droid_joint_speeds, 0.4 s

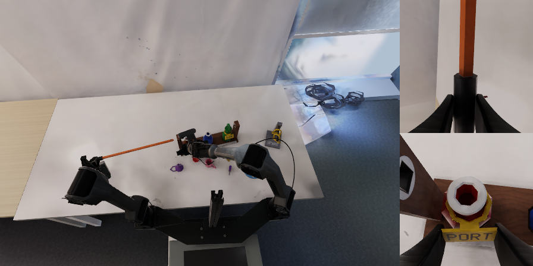R joints 60 121 -81 -38 34 68, 320 81 68, 52 18 -84, 33 -94 0, 47. L joints 75 103 -34 86 -60 56, 250 536 119, 90 8 -43, -43 -10 -90, 20. Camera -183 39 1031, 52 -1 -86, -6 -100 -3

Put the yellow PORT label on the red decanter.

[0.01, 0.01, 0.02, -0.08, -0.03, 0.09, 0.57, 0.00, 0.00, 0.00, 0.00, 0.00, 0.00, 1.00]
